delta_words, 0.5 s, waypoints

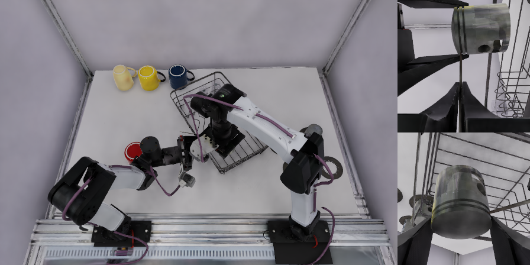R 72 763 420, 1 100 0, -73 1 68, 59. L -7 764 417, 98 2 18, -2 100 1, 2. Camera 954, -3 86 51, 100 3 0

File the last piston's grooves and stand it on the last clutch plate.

R right 10 near 11 cw 27 close 41 L right 10 down 1 near 12 cw 2 close 2
